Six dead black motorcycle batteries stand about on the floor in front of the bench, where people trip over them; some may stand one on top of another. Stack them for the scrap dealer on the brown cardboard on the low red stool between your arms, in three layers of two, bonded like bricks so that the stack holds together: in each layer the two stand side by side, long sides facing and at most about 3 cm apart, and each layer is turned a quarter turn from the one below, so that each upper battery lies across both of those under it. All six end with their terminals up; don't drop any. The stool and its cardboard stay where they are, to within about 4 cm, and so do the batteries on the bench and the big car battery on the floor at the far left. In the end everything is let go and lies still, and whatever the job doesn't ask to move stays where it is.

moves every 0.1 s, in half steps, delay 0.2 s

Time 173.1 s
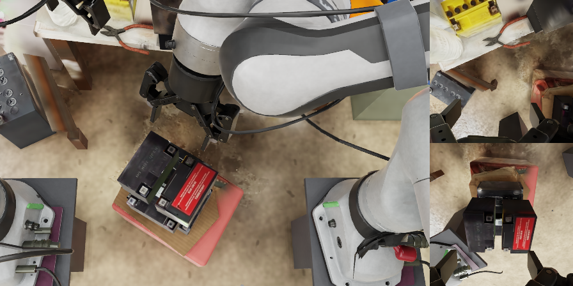C573 R496662301483594469587500450088e614552291 L448672358500600500586500449088e366561282

R507492502
R504494501
hold
hold
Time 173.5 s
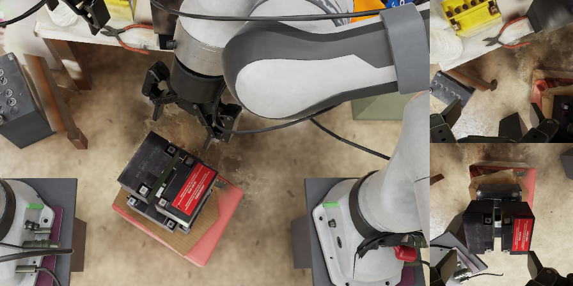C573 R497661302483594471586499449088e615552290 L448672358500600500586500449088e366561282

hold
hold
hold
hold
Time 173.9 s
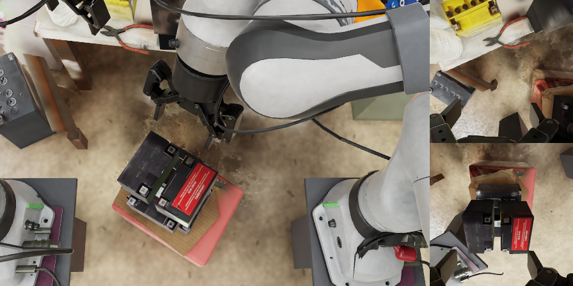C573 R497661302483594471586500449088e616553290 L448672358500600500586500449088e366561282

hold
hold
hold
hold
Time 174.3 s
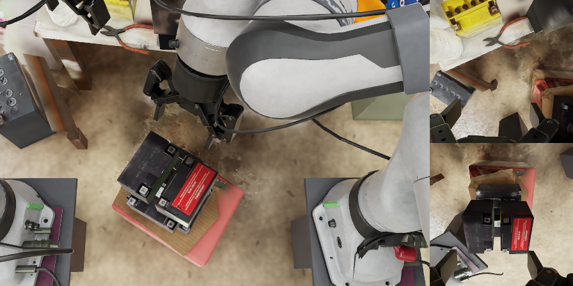C573 R497661302483594471586500449088e616553290 L448672358500600500586500449088e366561282

hold
hold
hold
hold
